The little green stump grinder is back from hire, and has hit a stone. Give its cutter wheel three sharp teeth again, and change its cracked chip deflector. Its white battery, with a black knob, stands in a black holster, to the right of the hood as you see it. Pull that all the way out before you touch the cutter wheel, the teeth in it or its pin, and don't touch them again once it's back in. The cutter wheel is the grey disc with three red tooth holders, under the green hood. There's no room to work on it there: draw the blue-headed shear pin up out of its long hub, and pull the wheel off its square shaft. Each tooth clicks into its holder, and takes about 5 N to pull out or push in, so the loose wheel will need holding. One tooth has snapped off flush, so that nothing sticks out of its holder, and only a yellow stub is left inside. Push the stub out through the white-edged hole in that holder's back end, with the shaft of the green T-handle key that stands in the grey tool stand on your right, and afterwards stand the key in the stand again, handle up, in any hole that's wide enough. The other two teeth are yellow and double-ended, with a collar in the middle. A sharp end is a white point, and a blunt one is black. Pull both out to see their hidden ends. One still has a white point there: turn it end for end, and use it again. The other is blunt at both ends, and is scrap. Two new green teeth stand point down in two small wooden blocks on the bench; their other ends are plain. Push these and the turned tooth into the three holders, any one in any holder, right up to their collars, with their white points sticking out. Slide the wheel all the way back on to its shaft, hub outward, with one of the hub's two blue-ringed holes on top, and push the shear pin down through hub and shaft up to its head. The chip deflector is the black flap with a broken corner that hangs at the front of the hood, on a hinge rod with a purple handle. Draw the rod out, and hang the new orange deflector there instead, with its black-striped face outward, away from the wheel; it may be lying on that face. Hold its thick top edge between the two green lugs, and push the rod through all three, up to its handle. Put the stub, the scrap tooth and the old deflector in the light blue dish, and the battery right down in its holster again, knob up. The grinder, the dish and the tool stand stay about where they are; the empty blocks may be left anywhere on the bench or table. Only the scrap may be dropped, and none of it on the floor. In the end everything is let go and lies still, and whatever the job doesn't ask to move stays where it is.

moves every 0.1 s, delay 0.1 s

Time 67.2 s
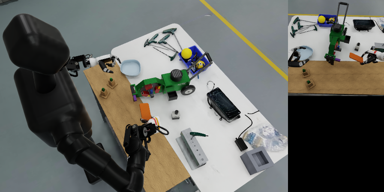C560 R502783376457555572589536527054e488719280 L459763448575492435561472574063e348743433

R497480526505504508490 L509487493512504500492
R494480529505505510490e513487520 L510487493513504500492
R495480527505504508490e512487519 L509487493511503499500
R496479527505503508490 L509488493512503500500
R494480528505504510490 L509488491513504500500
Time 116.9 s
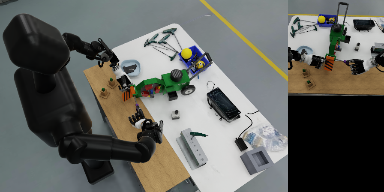C560 R489788397492502600485599497014e499710309 L476794425541491409555582517004e399727462

R496500517
R496500516
R496500513
R497500510
R498500509
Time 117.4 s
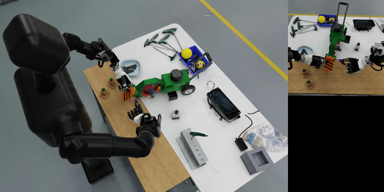C560 R487788404492502600485599497014e498711315 L476794425541491409555582517004e399727462

R498500509
R498500507
R498500507e499497510
R498500508e499497511
R499500506
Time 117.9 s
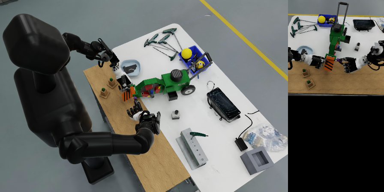C560 R486788408492502600484599497014e497712318 L476794425541491409555582517004e399727462

R499500502
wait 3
R499500502
R499500504
R499500505
R499500505
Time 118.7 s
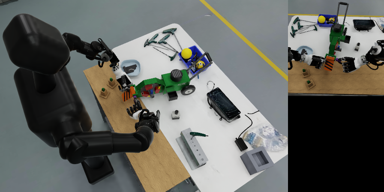C560 R485788410492502600485599497014e497711320 L476794425541491409555582517004e399727462

R499500504
R499500502
R499500502
R499500502
R499500502
R500500502
R500500502
R499500502
R499500502
R499500502
R499500502
R500500502
R500500502
R499500502500500501522
R499500502500500501522
R499500502500500500511
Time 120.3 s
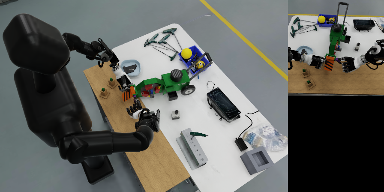C560 R485788410492502600484599497018e497712321 L476794425541491409555582517004e399727462

R500501500500500500505
hold
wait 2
R501499492
R501499485
R502500483
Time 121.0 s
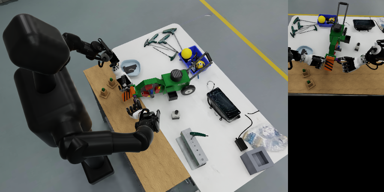C560 R485788409492501600484599497024e497711320 L476794425540491409555582517004e399727462

R501501489
R501501492
R500501491
R501501490
R501501491
